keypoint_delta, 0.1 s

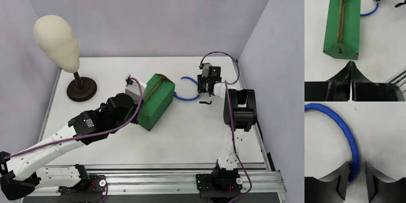R 294 934 679, -11 71 70, 99 -1 16, 30. L -45 655 381, 46 46 76, 85 1 -52, 0. Camera 952, 1 85 53, 100 -1 0

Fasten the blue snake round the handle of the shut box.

R500499503527500504468501495
